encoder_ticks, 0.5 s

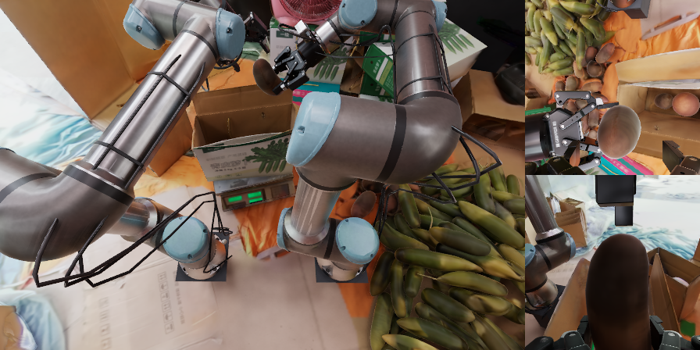R joints 77 -86 93 -58 -47 46, 433 -4 528, -29 77 -57, 95 30 -7, 62. L joints 65 -104 98 -102 -114 -40, 424 50 619, 9 -50 -86, -16 85 -51, 88. Camera -198 5 1128, 47 3 -88, 1 -100 -2
2920,1065,3101,1393,1511,2571,62,2786,861,3158,884,746,1598,88

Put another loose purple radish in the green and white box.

2932,1057,3095,1361,1486,2604,23,2762,869,3207,820,755,1572,88
